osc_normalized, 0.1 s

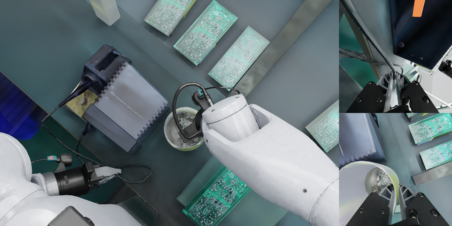R 324 34 108, 9 24 -97, 94 -34 0, 4. L 97 102 45, 72 -48 -51, 57 -1 82, 4. Camera 167 -5 967, 14 12 -98, 66 -75 0

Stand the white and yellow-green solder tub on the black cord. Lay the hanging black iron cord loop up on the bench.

[0.000, 0.000, 0.000, 0.000, 0.000, 0.000, 1.00, 0.021, 0.004, -0.011, 0.016, 0.001, 0.009, 1.00]
